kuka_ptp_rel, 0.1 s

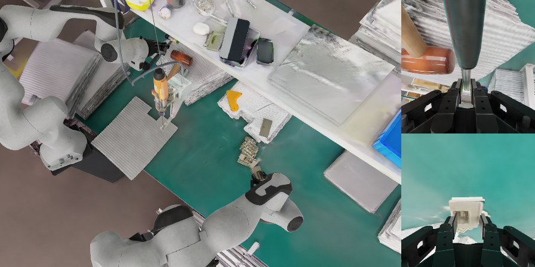R joints -12 37 0 -106 56 128 7, 643 -318 73, 17 63 -76, -96 27 1, 32. L joints 96 64 -87 -136 125 135 45, 611 396 219, 74 14 -66, -32 93 -17, 13. Camera 325 -323 1369, 16 23 -96, 83 -56 0

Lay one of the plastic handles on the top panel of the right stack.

R: GRIP(0.3)
L: PTP_REL {A1 -0.12, A2 0.27, A3 0.61, A4 0.12, A5 0.78, A6 0.01, A7 -0.22}
L: GRIP(0.4)
